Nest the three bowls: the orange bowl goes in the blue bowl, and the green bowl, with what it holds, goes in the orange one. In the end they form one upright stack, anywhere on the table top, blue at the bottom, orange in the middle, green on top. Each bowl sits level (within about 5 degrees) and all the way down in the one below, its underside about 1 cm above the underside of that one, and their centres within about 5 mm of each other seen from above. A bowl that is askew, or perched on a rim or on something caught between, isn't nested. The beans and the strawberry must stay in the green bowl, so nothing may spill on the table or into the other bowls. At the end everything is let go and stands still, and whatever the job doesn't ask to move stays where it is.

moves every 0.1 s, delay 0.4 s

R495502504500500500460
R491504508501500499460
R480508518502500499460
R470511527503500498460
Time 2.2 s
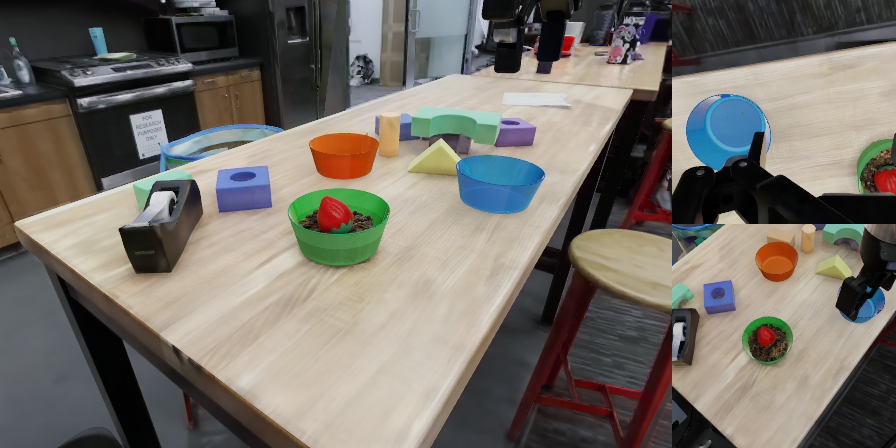C529 R547519356505600497428501430089e624431271

R468511529503501497460
R464512533503501496469
R463513536504501496479
R460513539504501496488
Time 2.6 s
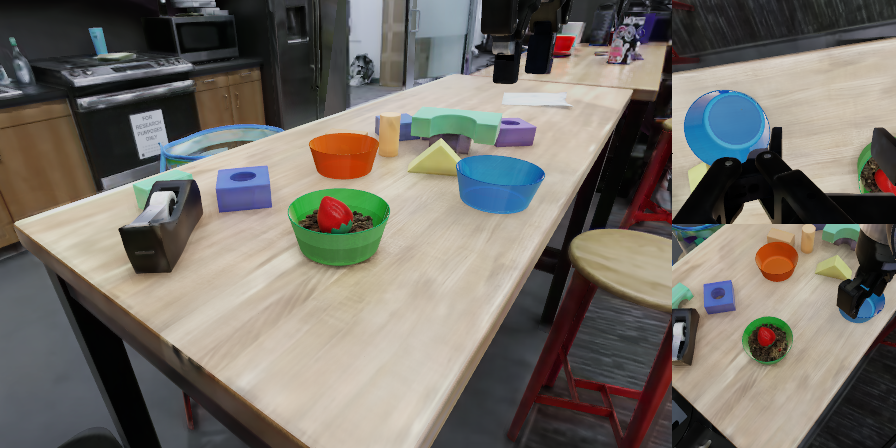C529 R545520358505600498428502430062e622430273

R469510532503501497500
R469510532503502497500
R467510534504502497500
R463510538505502496500
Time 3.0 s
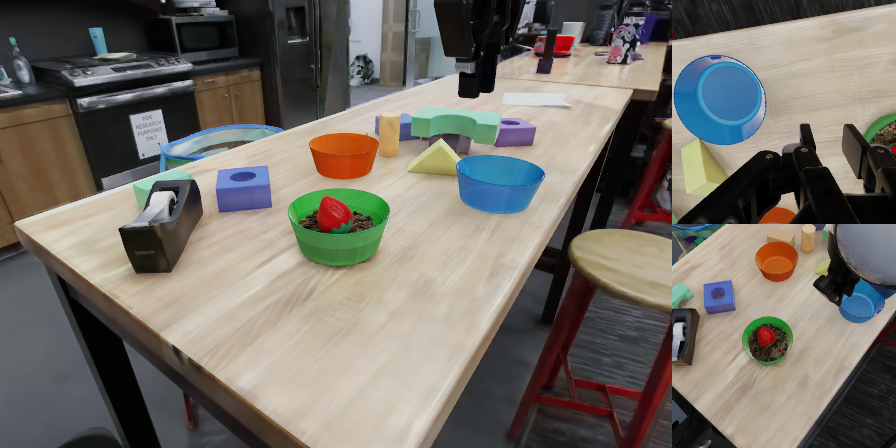C529 R535524366507600501429505430026e612427282

R470508531504501497500
R468510532503501497500
R467511535504501497500
R463512539504502497500
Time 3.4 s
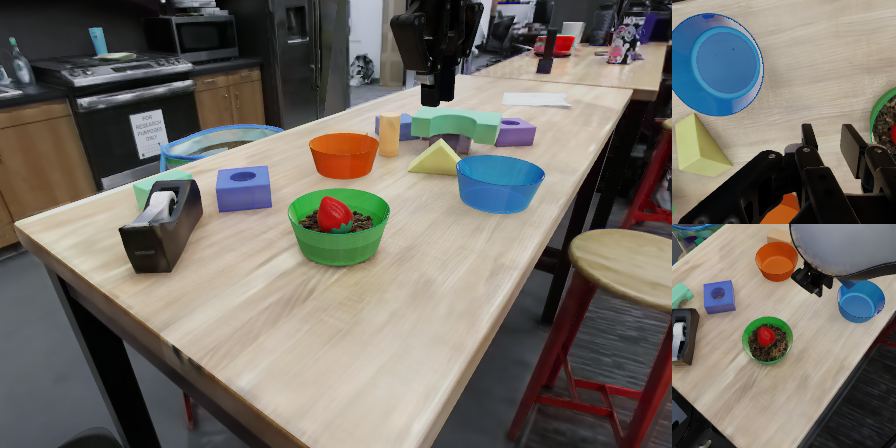C529 R527528373509600504428509431026e604426291

R470510532504502498500
R468511533503502498500
R466511534504501497500
R462511538505501497500
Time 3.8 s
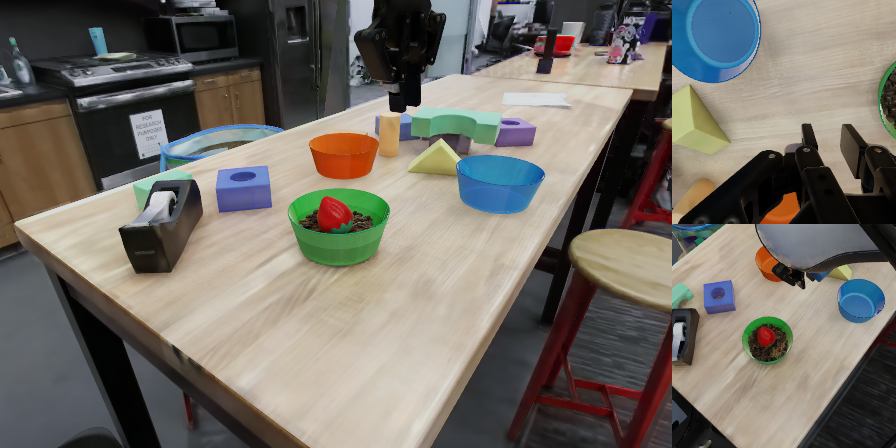C529 R519531380511599506429512431026e596427300

R468509531504501498500
R466511532503501498500
R465512533504501498500
R462512536504502497500
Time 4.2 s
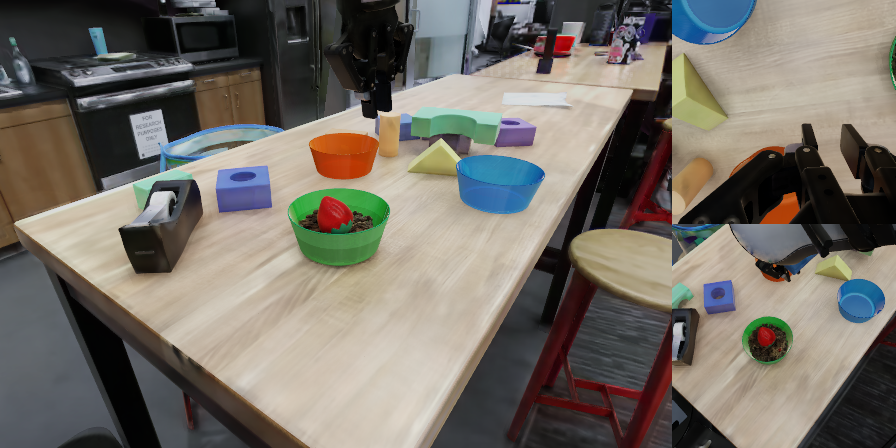C529 R511534388513599509429516432026e588429308

R468510529504502497500
R471512527503502497500
R476512524503501497500
R480510523503501497500
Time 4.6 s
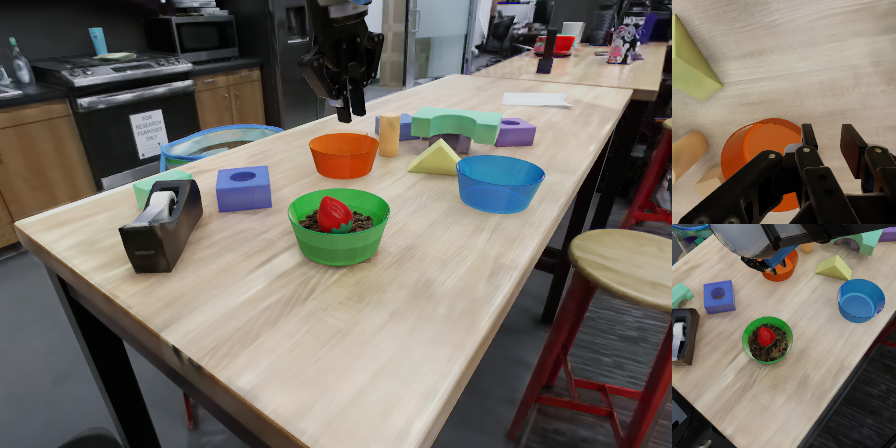C529 R504537394514598511429518432026e582432314

R483508521502501497500
R485507518502502497500
R487505516502502497500
R491502513502502497500
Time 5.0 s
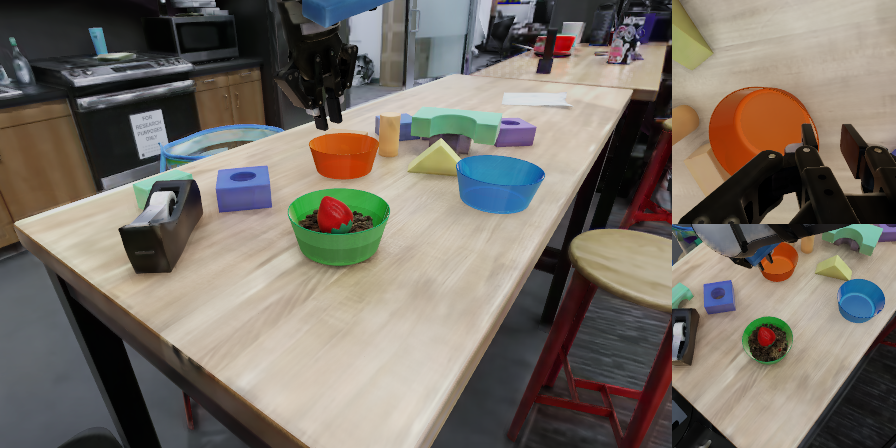C529 R495542401515598514429521433026e574438321

R494502511501502497500
R497503509501501497500
R498504509501501497500
R499506509501501497500
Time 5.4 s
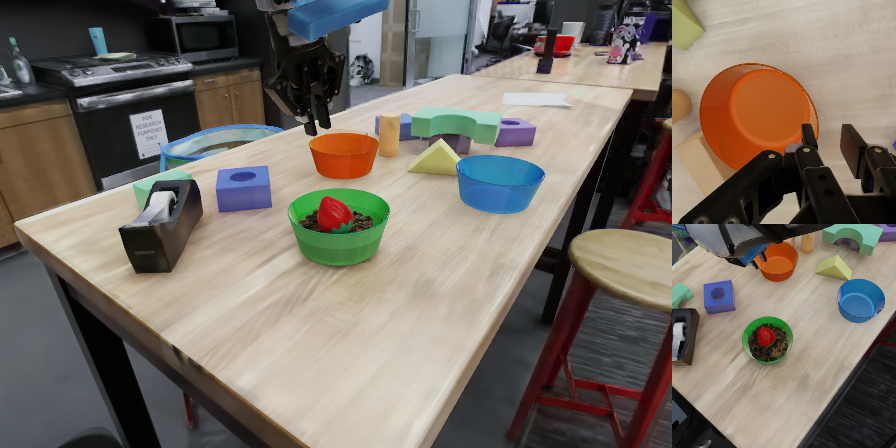C529 R492545404515598515429521433026e571441324

R499504509502501498500
R499502508502501498500
R498499507
R498498507
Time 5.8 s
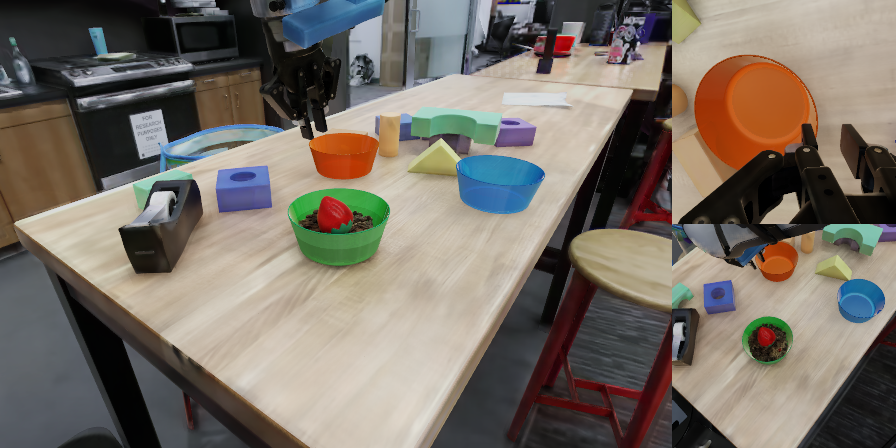C529 R491546405516598515429522433026e570442326

R497498507
R498498507
R498498506
R499499504
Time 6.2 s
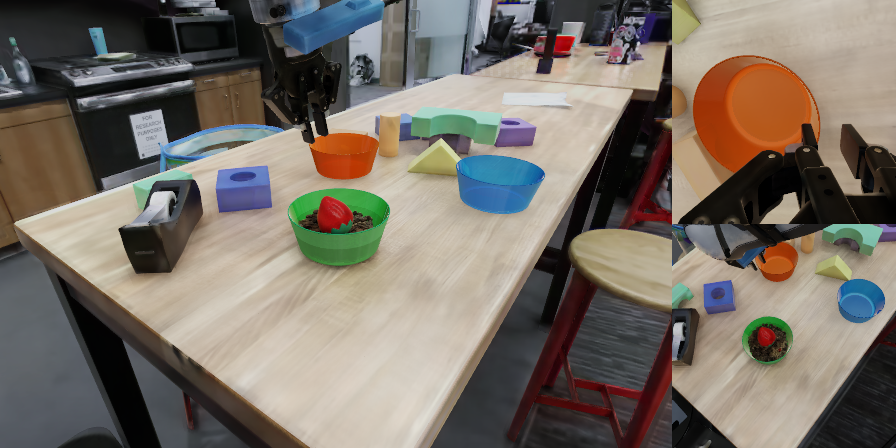C529 R491548406517598515429522433026e569443327

hold
hold
R501500499
R501499498
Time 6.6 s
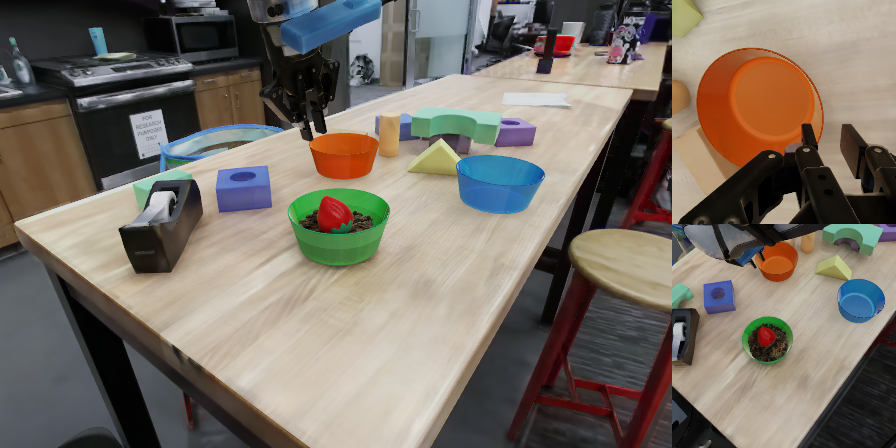C529 R490547407517597517429524434026e568443327

hold
hold
hold
hold
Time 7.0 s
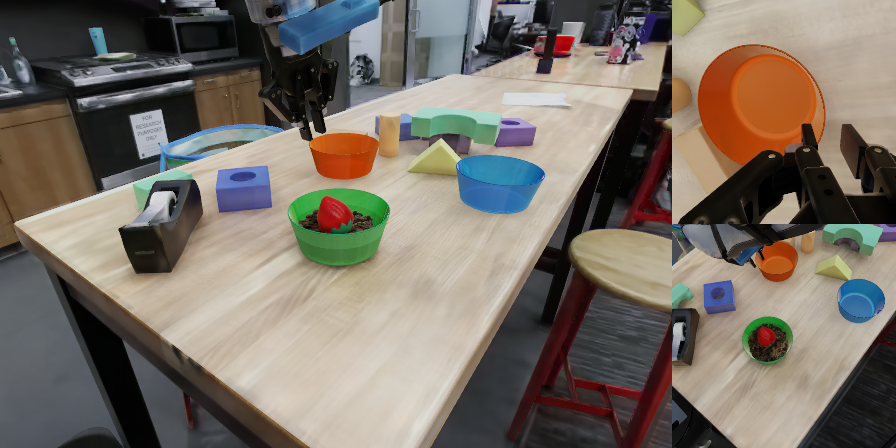C529 R490547408518597516429524434026e568444327

R502503500
R502507501
R504517502
R505526503
R505527504
R503525504
R501517503
R499510502
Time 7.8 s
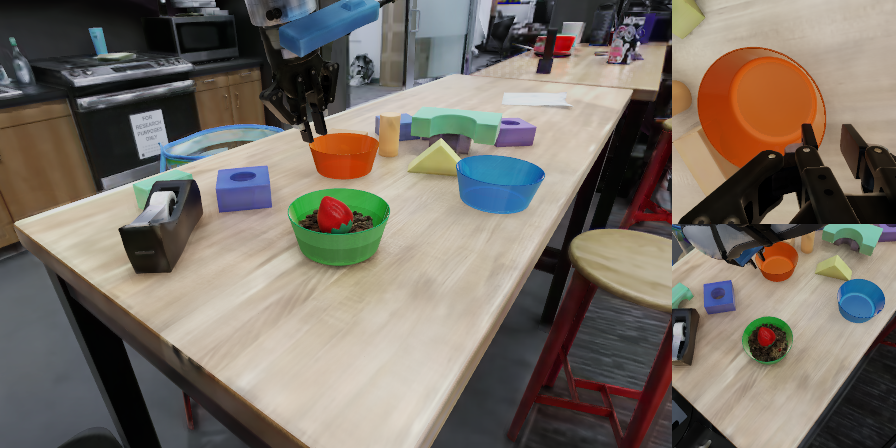C529 R491550408519597516429525434026e567444328

R499505501501500503500
R499503501501500503500
R499503501501499503500
R499503501501499503500
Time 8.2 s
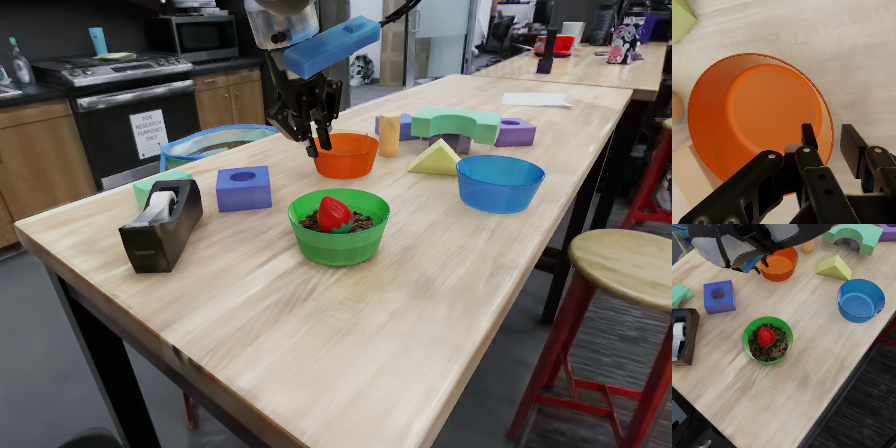C529 R492555408520597515429525434026e566446329

R500503500501499502474
R501502499500500502474
R502500499500500501477
R502498499500500501487
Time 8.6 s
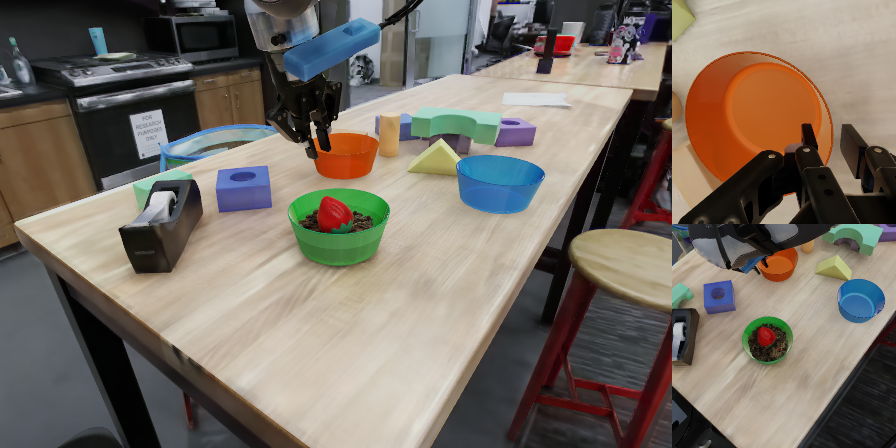C529 R492555409520597515429525435026e566446330

R502497499
R501497499
R501498498
R500498498
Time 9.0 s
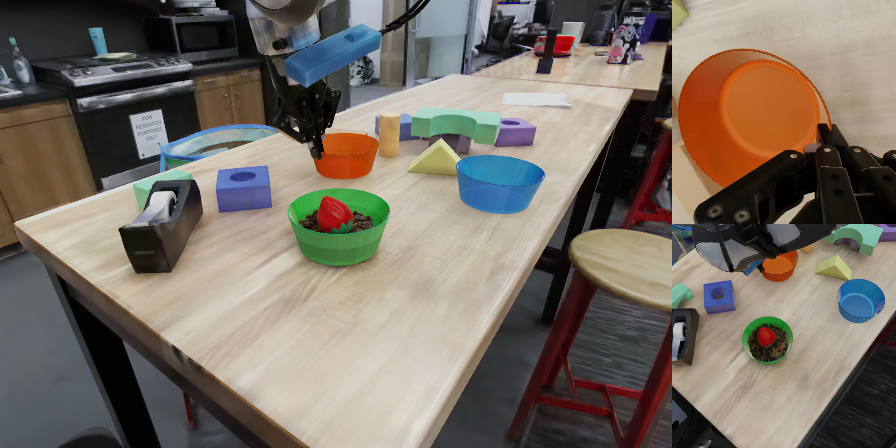C529 R492557409518597516429524434002e566446329

hold
hold
hold
hold
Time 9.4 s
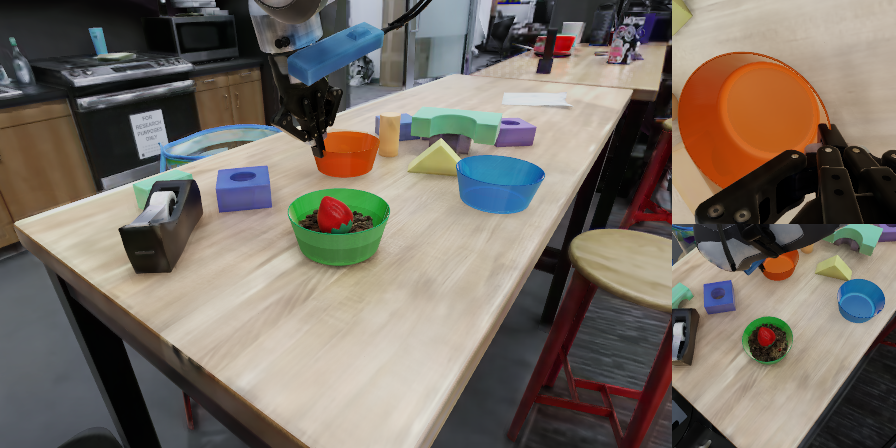C529 R492556409518597516428524434002e567446329

R499496500
R499491500
R500474500
R500459500
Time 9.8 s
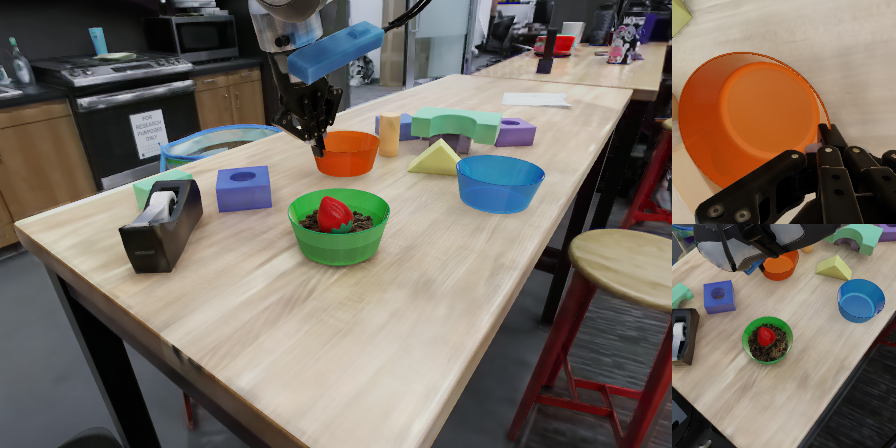C529 R492556408518597516428524434002e567445329

R513448492
R525442484
R536457476497499498498
R545473470497499498498
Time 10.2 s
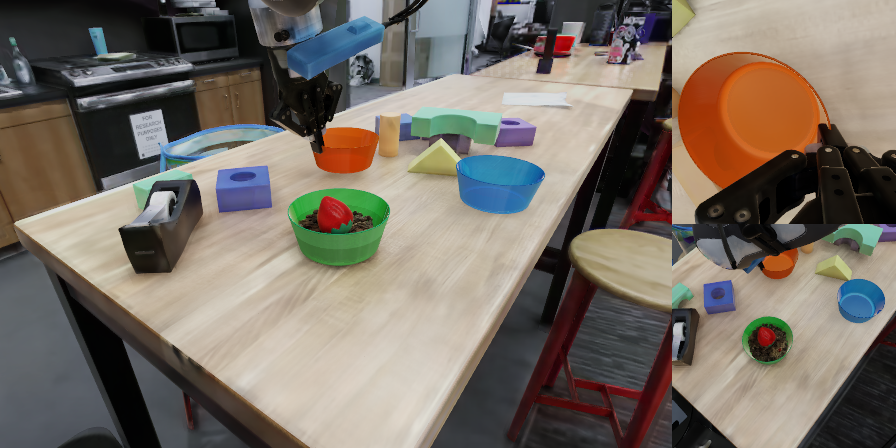C529 R492552409516597518428524435002e569443327

R549489466497499498498
R538497473496499498498
R536500474497499500498
R536500475498498501498
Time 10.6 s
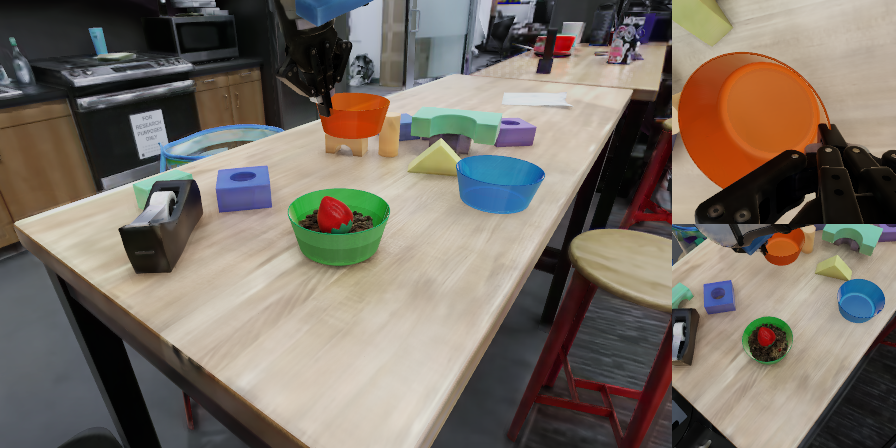C529 R497538407516597519428525436002e574438322

R540500474
R531499479
R533498478
R535497477
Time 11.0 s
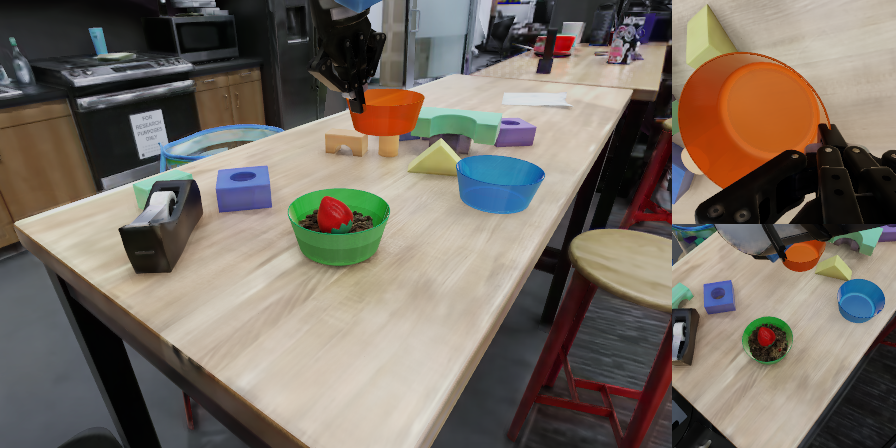C529 R510537399519597517428526436002e583432314

R540498475
R531497481
R532497480498499502498
R534497479498499502498
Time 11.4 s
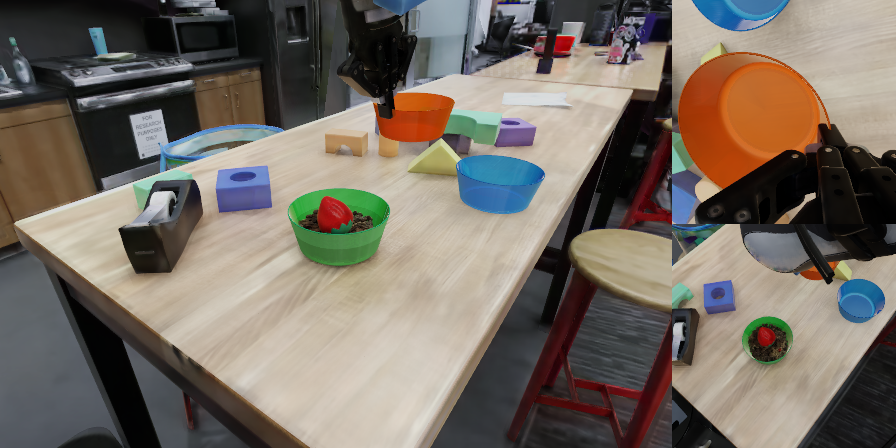C529 R518537394520596517428526436002e589429308

R537498477498498502498
R529497482499498502498
R526498483499498503498
R522498485499498503498
